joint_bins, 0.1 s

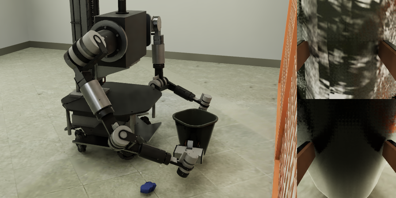R joints 129 -75 -140 -43 -42 -74 68, 498 -109 141, -5 100 0, 100 5 0, 65. L joints -94 -94 105 -68 -92 72 -72, 482 84 142, 5 -100 0, 100 5 0, 66. Torso joints 68. Base. Camera 788 -1744 991, -29 89 -34, 95 31 0

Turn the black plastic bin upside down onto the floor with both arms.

128 128 128 128 128 128 128 222 128 128 128 128 128 128 128 221 128 132 129 128
